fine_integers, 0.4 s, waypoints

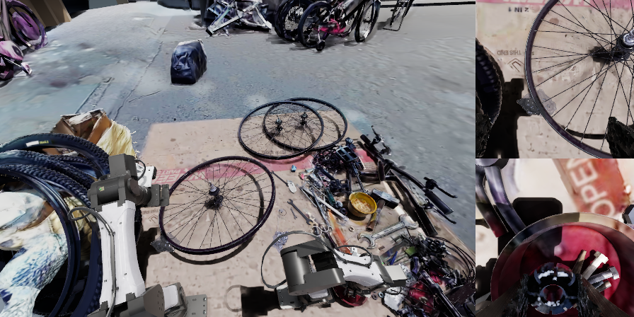R 24 -389 37, 16 -8 -98, -52 -85 -1, 38. L 274 275 325, 48 0 -87, 2 -100 1, 94. Camera -119 8 894, 69 -5 -72, -9 -100 -2
2366,-38927,3657,29752,-8406,2706,3806,27358,27549,32531,30403,270,7858,9400

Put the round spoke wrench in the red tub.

1929,-38918,3857,29605,-8626,2462,5108,27354,27544,32550,30401,261,7868,9400
